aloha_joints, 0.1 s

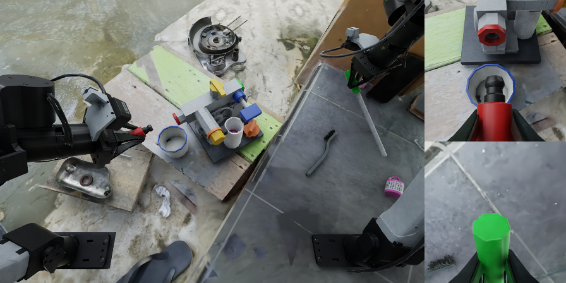R joints -7 126 117 -80 0 -30, 425 -404 244, 1 0 -100, 38 -93 0, 18. L joints -23 59 40 -26 28 25, 237 165 299, 39 -67 -63, -86 -51 1, 24. Camera 54 0 692, 39 0 -92, 0 -100 0
[-0.393, 1.030, 0.690, -0.458, 0.492, 0.439, 0.24, -0.130, 2.206, 2.037, -1.400, -0.004, -0.515, 0.19]

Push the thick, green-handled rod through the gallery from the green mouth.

[-0.393, 1.030, 0.690, -0.458, 0.492, 0.439, 0.00, -0.169, 2.102, 2.056, -1.394, -0.254, -0.230, 0.00]
